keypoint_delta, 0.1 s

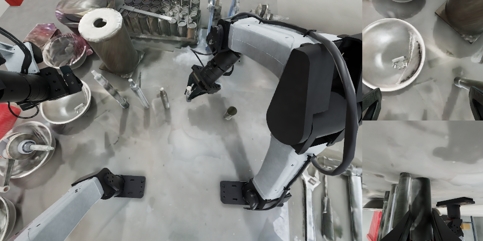R 21 445 245, -61 74 -29, 47 4 -88, 22. L -353 340 211, -21 85 49, 92 1 38, 97. Camera 540, -2 95 31, 100 2 0

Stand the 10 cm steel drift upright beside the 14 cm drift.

R495494495504493472484490510 L500500500504500502496500498
